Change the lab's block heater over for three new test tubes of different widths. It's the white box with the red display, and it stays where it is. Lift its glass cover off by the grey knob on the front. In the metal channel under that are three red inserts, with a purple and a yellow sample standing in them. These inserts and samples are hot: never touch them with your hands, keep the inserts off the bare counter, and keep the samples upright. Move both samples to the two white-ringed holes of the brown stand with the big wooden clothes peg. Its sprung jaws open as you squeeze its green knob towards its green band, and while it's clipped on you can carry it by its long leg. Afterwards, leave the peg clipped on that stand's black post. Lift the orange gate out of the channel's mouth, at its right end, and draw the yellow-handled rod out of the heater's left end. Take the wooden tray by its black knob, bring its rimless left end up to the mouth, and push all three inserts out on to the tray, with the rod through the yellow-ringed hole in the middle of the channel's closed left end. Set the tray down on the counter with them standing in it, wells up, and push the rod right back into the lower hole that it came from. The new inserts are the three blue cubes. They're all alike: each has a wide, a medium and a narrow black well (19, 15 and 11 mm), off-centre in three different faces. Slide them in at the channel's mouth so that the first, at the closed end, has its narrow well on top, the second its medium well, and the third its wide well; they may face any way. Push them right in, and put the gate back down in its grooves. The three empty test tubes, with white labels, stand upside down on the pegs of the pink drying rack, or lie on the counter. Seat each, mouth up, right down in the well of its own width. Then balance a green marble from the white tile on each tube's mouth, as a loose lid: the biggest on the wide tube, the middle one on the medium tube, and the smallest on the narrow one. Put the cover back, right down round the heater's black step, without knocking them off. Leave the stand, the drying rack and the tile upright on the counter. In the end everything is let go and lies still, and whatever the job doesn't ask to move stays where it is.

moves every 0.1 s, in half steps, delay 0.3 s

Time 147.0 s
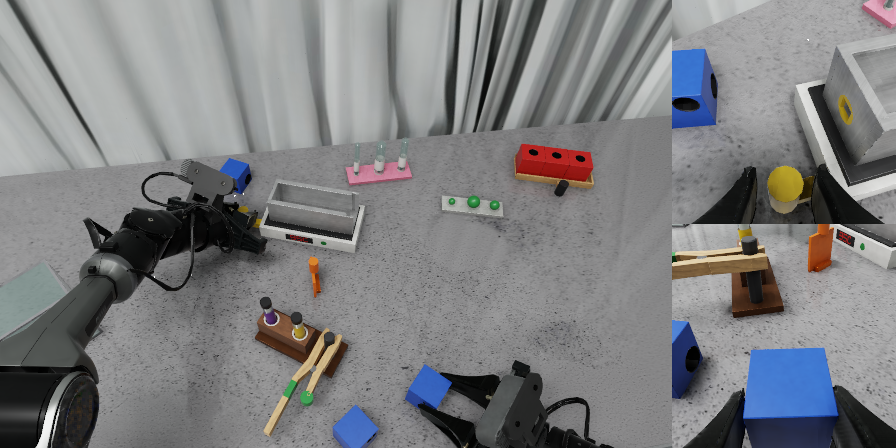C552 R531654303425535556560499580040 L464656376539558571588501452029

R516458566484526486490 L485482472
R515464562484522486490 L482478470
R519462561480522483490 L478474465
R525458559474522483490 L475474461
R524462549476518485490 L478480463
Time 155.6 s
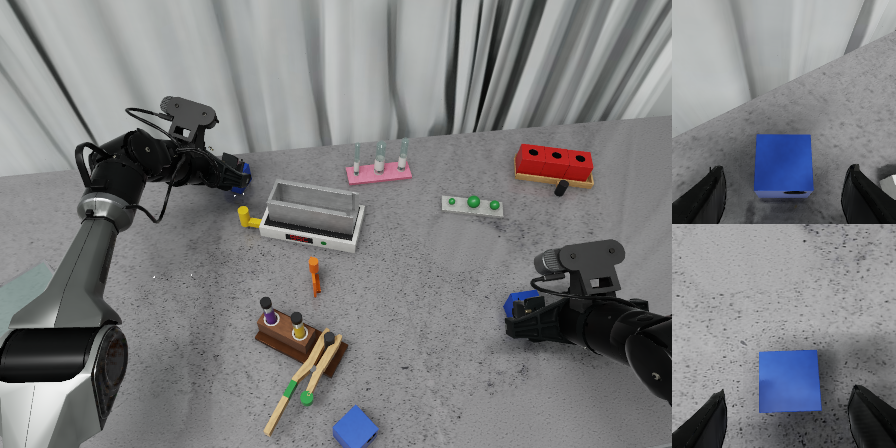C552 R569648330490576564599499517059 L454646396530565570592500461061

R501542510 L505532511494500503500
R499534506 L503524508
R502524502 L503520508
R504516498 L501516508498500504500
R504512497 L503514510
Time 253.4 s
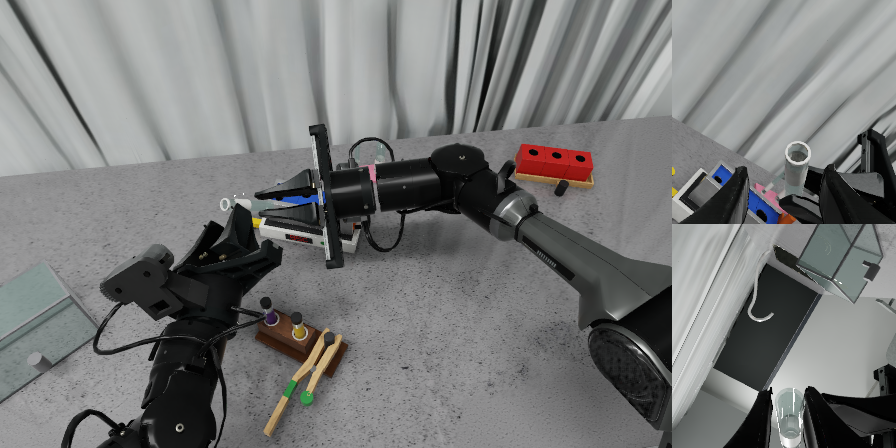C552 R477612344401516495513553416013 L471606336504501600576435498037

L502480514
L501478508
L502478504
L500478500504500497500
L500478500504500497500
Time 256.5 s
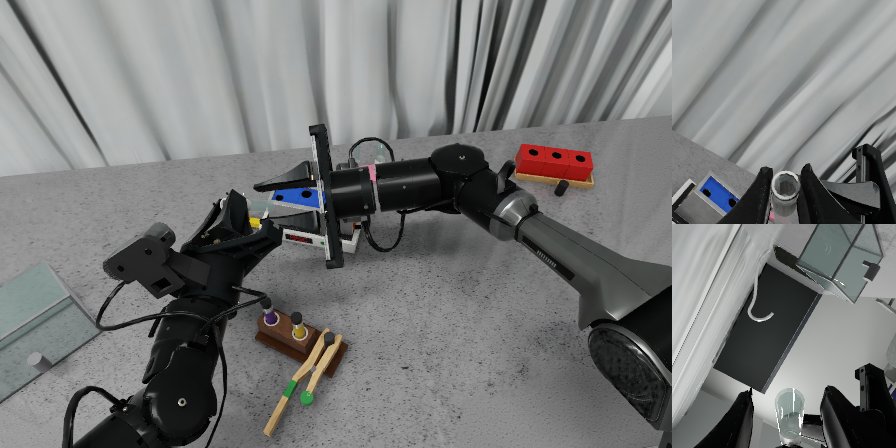C552 R477612344401516495513553416032 L472604340505500600575434496013

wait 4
R520498500
R540494501
R560490503
R572484507
R557490511511500495505
R539498515519500490505
R525506523530500484500
R524506531541502481500
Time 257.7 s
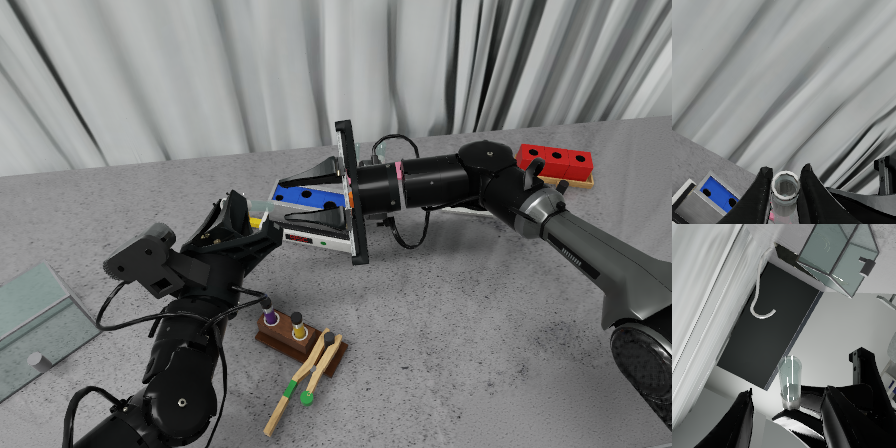C552 R486610345401516496512552416034 L472604340505500600575434496013

R528506538545502479500
R529510544547502479500
R530512548547502479500
R530518552547502479500
R530524554547500478500 L510496517497506508490
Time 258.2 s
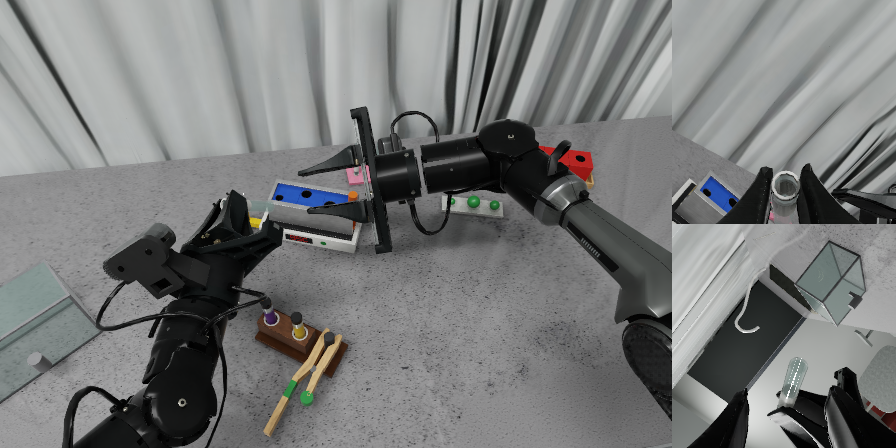C552 R492610348403526498519568429037 L472604340505500600575434496013

R529530556547500478500 L520494533494514517490
R529532558547498478500 L540490551493524527490
R531532558547498479500 L559486562492532533490
R524526547532500486500 L549490544495526526490
R524526547532500486500 L549488544495526524490
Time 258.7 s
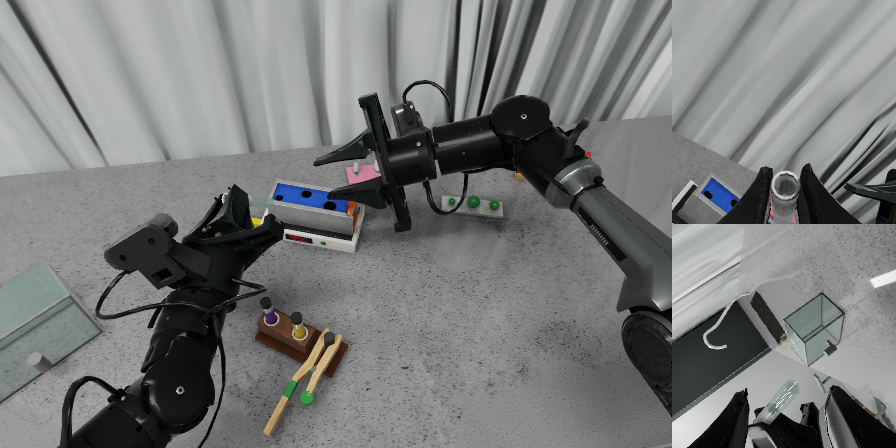C552 R497612355408538505532585457037 L473604344510503599579440494013

R526528552536500482500 L554484549495528526490
R521522545532502486500 L544482538496522516490
R524524549534500484500 L544482540496522518490
R527528556538498483500 L547480548495524522490
R533532562545496479500 L554478557495530526490
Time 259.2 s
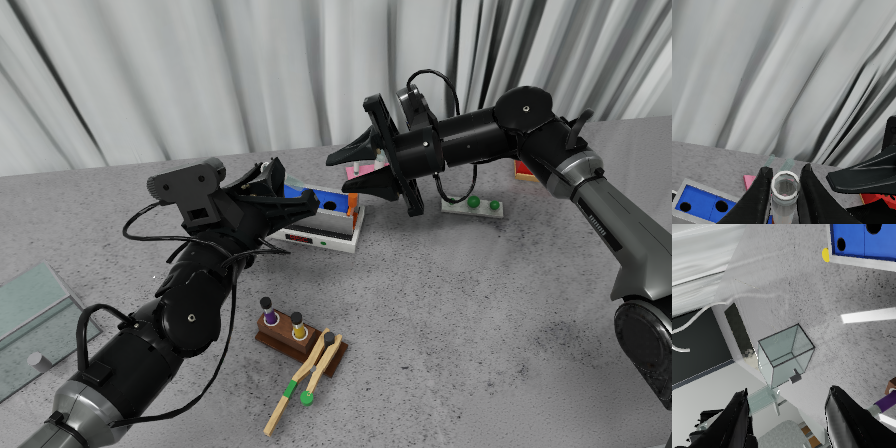C552 R501616360411544509541588477037 L483604354526511596587455481013

R536536565549496480500 L554480557494530530490
R536534565549496480500 L540488553494528532490
R536534567551496480500 L526496550494524532490
R536532569551498478500 L511502546490520531490
R538530571553498478500 L499504544490518531490
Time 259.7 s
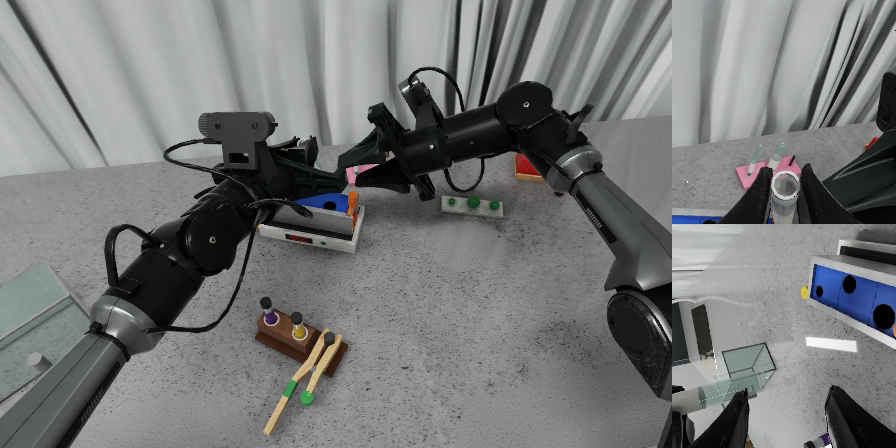C552 R506622366415551513552586505037 L494608367542527587590477463013

R539530573553498478500 L485508540490514531490
R539528573553498478500 L475508537488512531490
R541528574553498478500 L484488518494508515490
R541528574553498478500 L498464502
R541526574553498478500 L509444489507502489490
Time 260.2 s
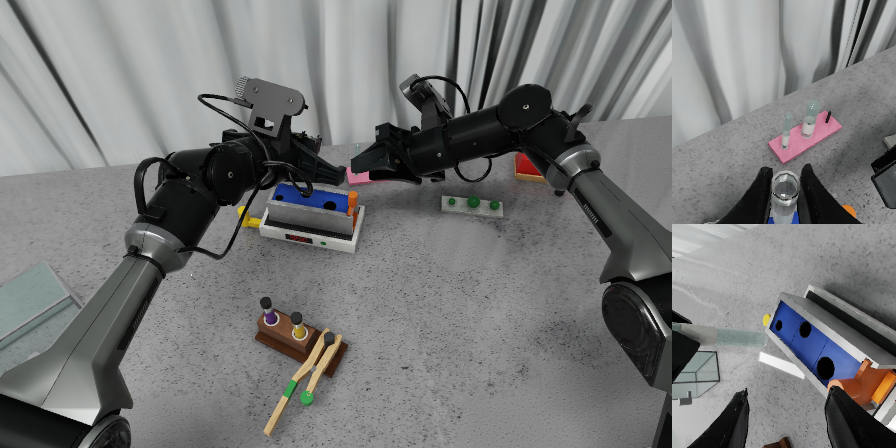C552 R511629374419555520559573535037 L491621379540551576588500453013

R544528572553498478500 L516434486510502485490
R544530570553498478500 L518432486510502483490
R544532570551498478500 L518432486510502483490
R544532570551500478500 L516440486510502485490
R544528568551500478500 L513454490507502489490
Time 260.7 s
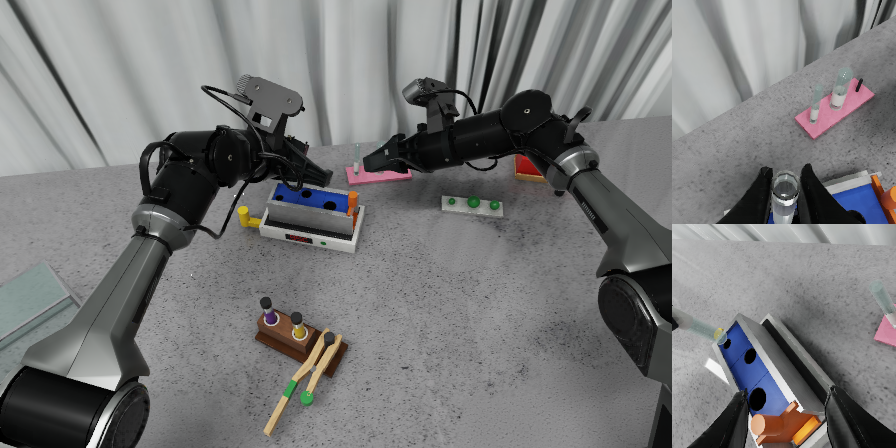C552 R516634382422556529561554559037 L488624381537557573588504452013

R544526568551498480500 L509474495505502493490
R544524568551498480500 L506492499
R544524566551498480500 L504518502
R545524564549500480500 L500534502
R536516549534502484500 L500534502
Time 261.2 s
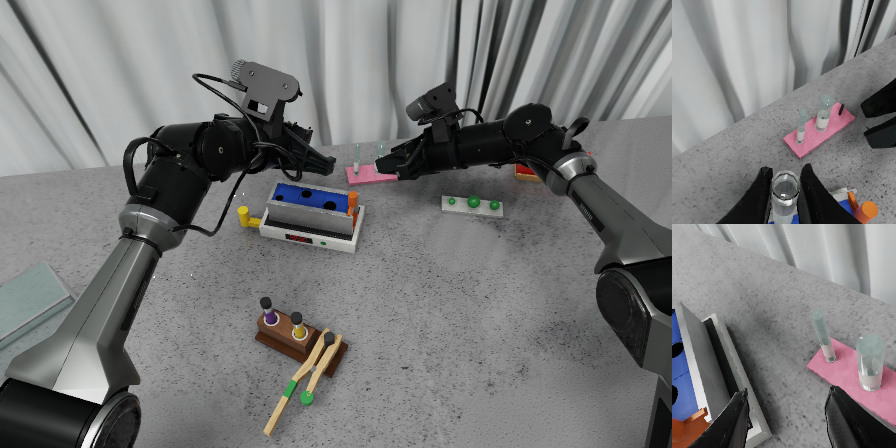C552 R521640391425554539559525577037 L490616380541551575588501452013

R530506536522506489500 L500540500
R523500525511508493500 L500538500
R519496523509510495500 L498538500
R518496520506510497500 L500528500
R518496520506510497500 L500524500
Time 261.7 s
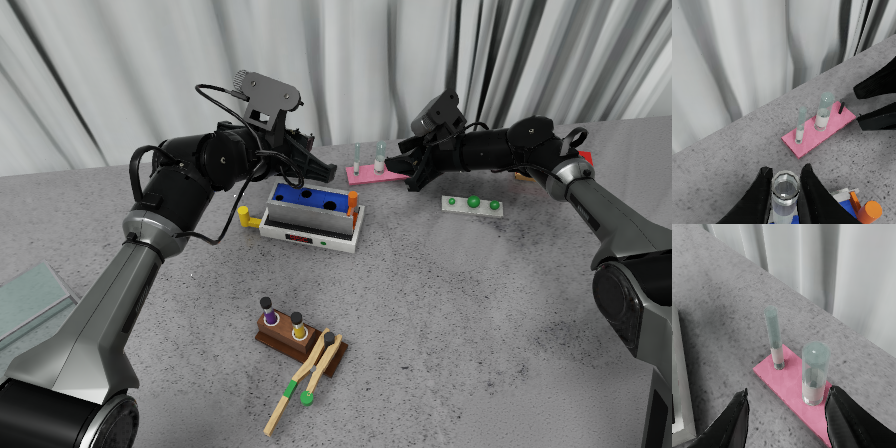C552 R525645397427550546554502584037 L490621380542550576587500451013

R516496516504508498500 L498524500
R511498509502506498500 L498528498
R505498505 L498530498
L498528498
L498524498
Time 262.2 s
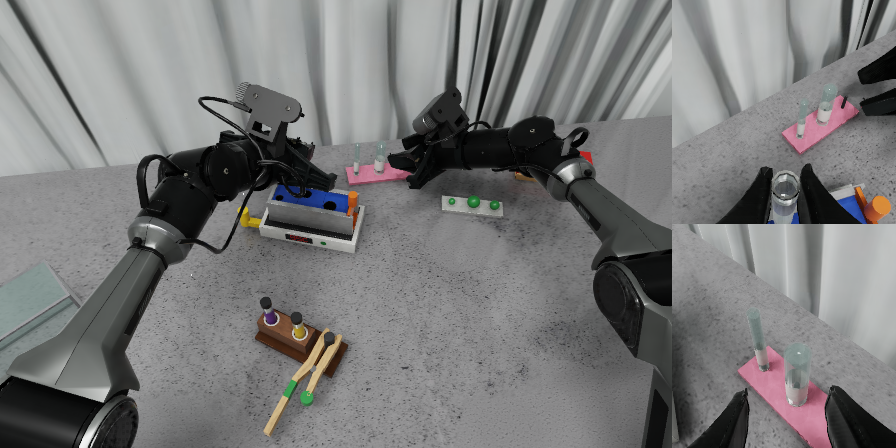C552 R527645400429550550558500582037 L490625380542550576587500451013

L498518498
L498512498
L498512498
L498512498
L498510498
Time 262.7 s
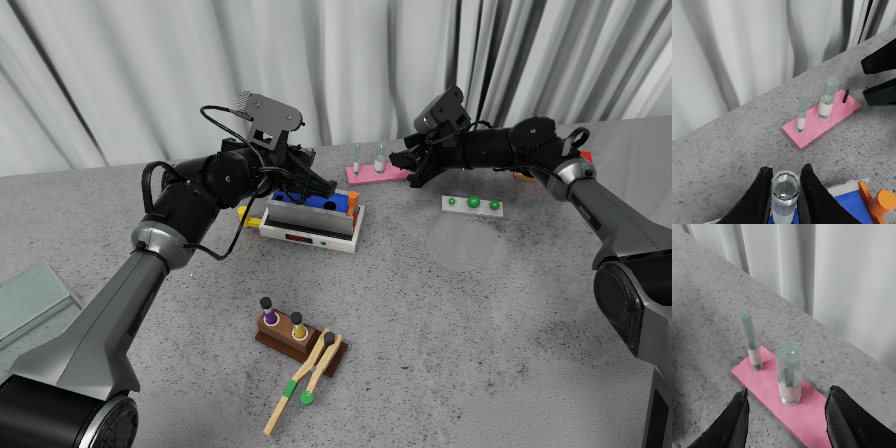C552 R527645400430550551558500581037 L490627380542550576587500451013

L498506498
L500504500
hold
hold
hold
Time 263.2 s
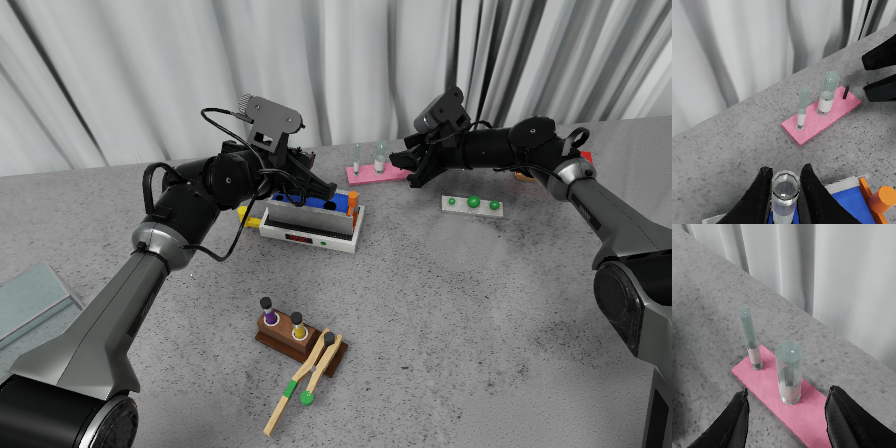C552 R528645400430550551559500581037 L490628380542550576587500451013

L500506498
L498512498
L498514498
L500512500
L498510500
L498510500
L498512500
L500512502
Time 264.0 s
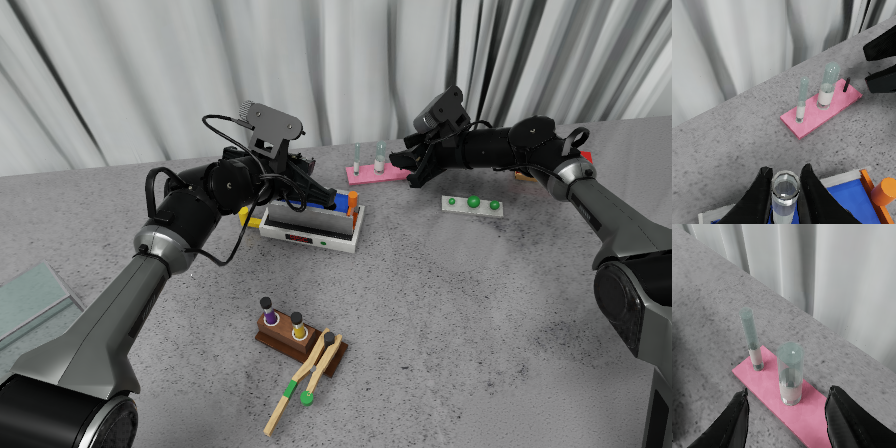C552 R527645400430550551558500581037 L490631379542551575587500451013

L500516502
L500520502
L500522500
L500522502
L500522502498498502490
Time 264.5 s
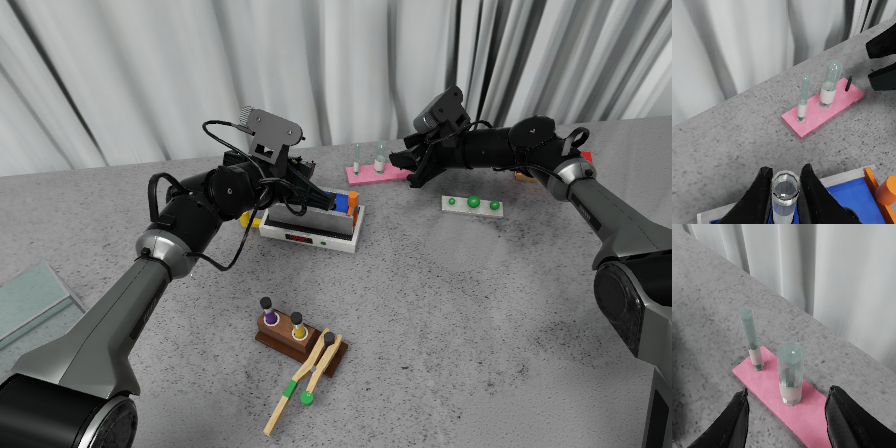C552 R527645400430550551558500581037 L490633379542550576587500451013

L500524502
L502526502
L502530502
L502532502
L502528502
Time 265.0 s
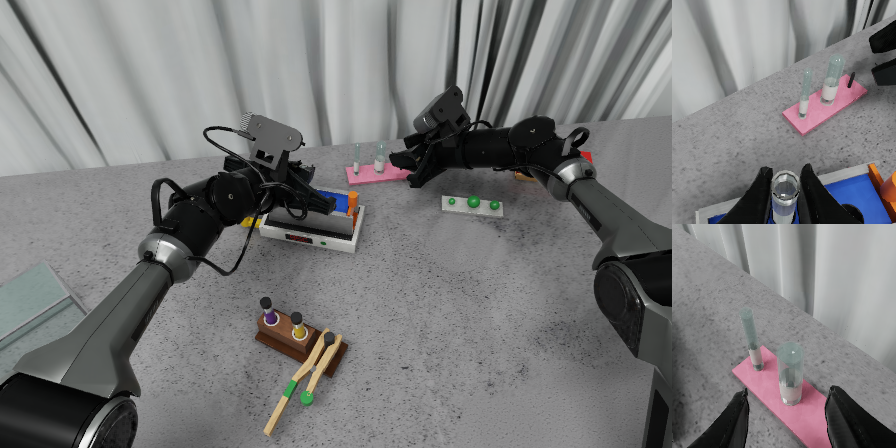C552 R527645400430550551558500581037 L490635379542549576588501452013

L502524502
L502518500
L502514500
L502512500
L502512500
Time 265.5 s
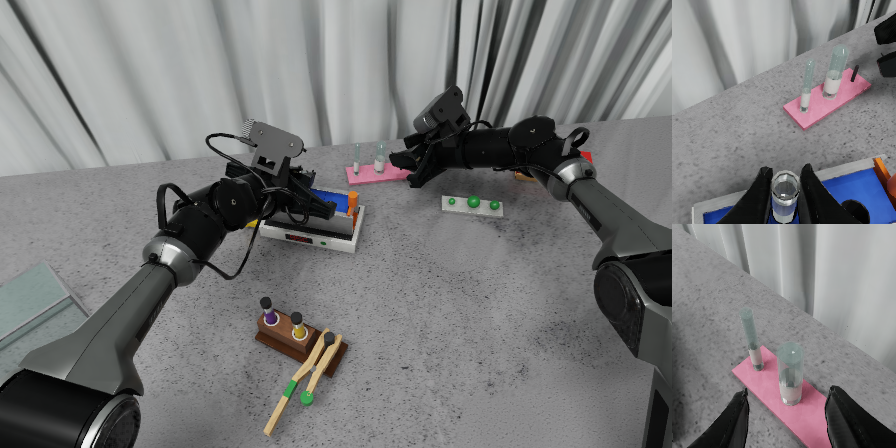C552 R527645400430550551558500581037 L490638380541550576588500452013

L502512500
L500508500
L500504500
hold
hold
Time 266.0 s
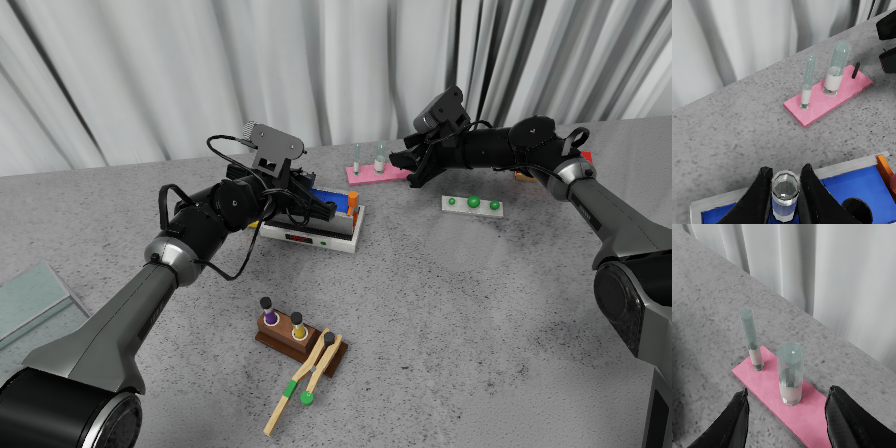C552 R527645400430550551558500581037 L490639380541550576588500452013

R489508511
R478514517
R473520523
R482524518
R486524518
R490520519
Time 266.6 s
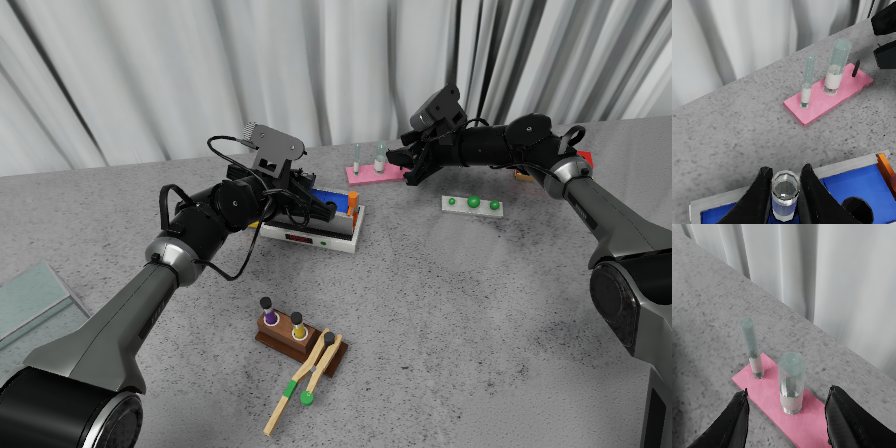C552 R525644401429550551558499581037 L490639380541551576588501452013

R490516519
R488516517
R488516517
R490516517
R492514515
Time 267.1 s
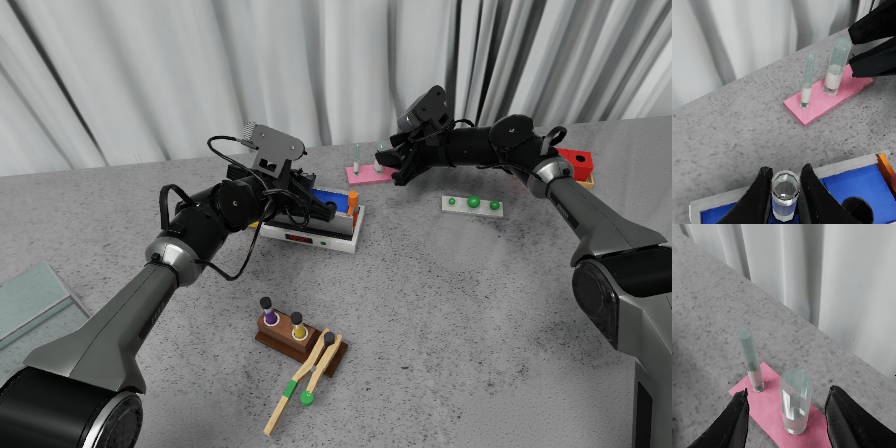C552 R522647403429550550558500582037 L490639380541551576588501452013

R496510514
R499508510
R501506508
R501504508
R501504508
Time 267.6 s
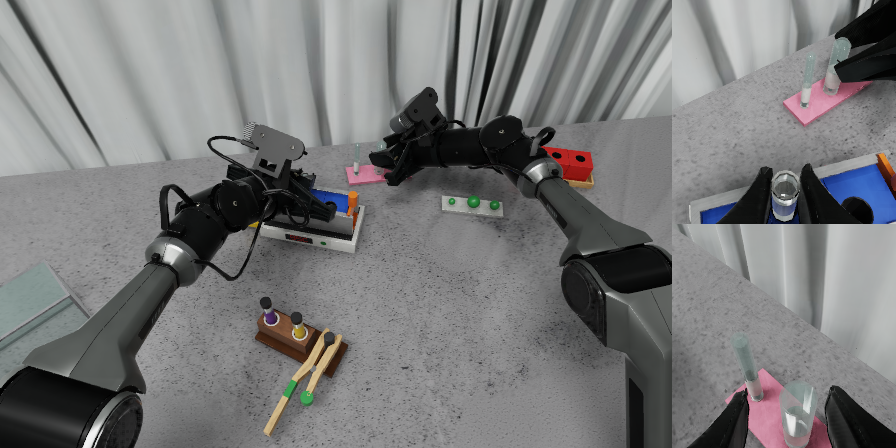C552 R519649405429550550558500582037 L490639380541551576588501452013

R503504508
R503504506
R502502502
hold
hold
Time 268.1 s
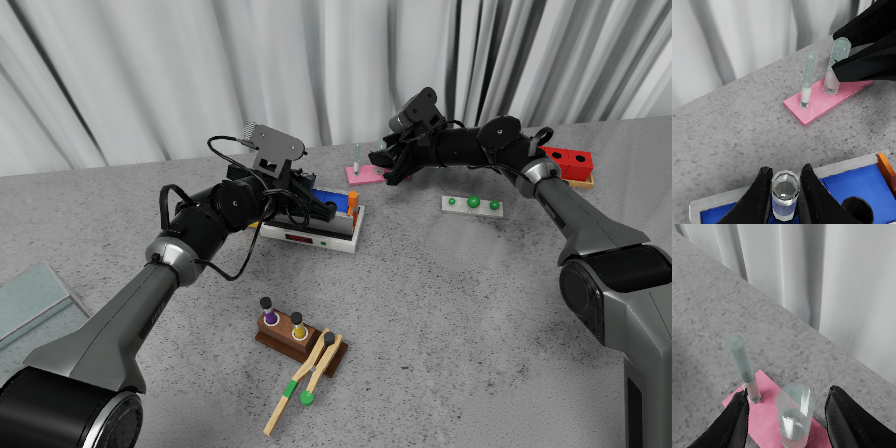C552 R519650406430550550558500581037 L490639380541551576588501452013

hold
hold
R500500500502500500463
R500500500502500500463
R500500500502500500479
R498500498500500500484
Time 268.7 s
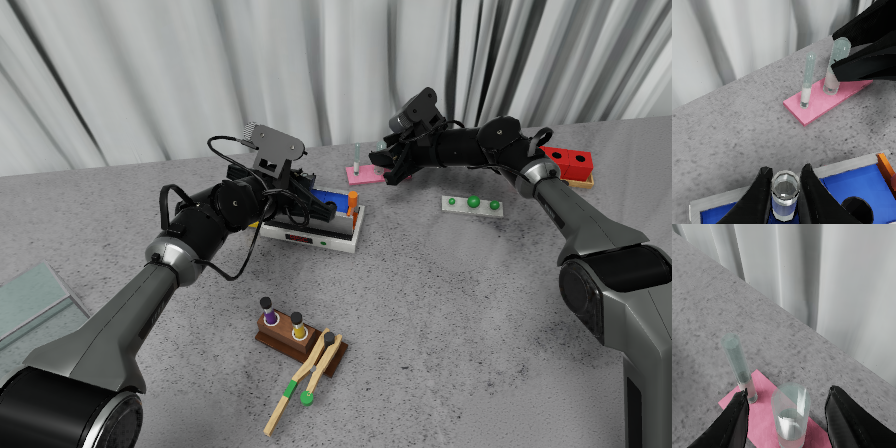C552 R520650406430550551558499581022 L490639380541551576588501452013

R500500498500500500484
R500500498500500500484
hold
hold
hold
